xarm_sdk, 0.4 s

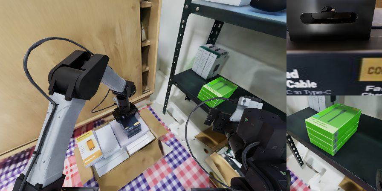R 245 -299 510, 88 -33 -36, -35 -94 0, 98. L 381 107 266, -2 -1 -100, 55 -84 -1, 87. Camera -6 2 863, 69 1 -72, 1 -100 0
right.set_servo_cartesian([244.9, -298.6, 510.1, 179.8, -69.2, -20.3])
right.set_gripper_position(846)
left.set_servo_cartesian([380.9, 106.6, 266.0, -179.6, 1.2, 33.3])
left.set_gripper_position(752)

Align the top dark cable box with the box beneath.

right.set_servo_cartesian([244.9, -295.3, 508.9, 180.2, -68.9, -19.5])
right.set_gripper_position(849)
left.set_servo_cartesian([386.4, 104.8, 272.6, -180.8, 0.2, 32.8])
left.set_gripper_position(627)
